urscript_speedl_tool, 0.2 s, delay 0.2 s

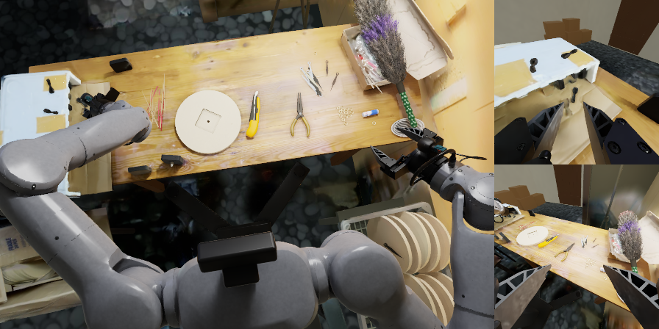R 340 762 212, -45 58 67, 83 1 55, 82. L -475 937 367, -71 57 40, 49 0 87, 29. Camera 1287, 0 98 19, 100 0 0

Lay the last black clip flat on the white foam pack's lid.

speedl(in_tool([0.000, 0.000, 0.000, 0.00, 0.00, 0.00]), a=5) # right
rq_move(2) # right
speedl(in_tool([0.007, -0.002, 0.003, 0.00, 0.00, 0.00]), a=5) # left
rq_move(161) # left
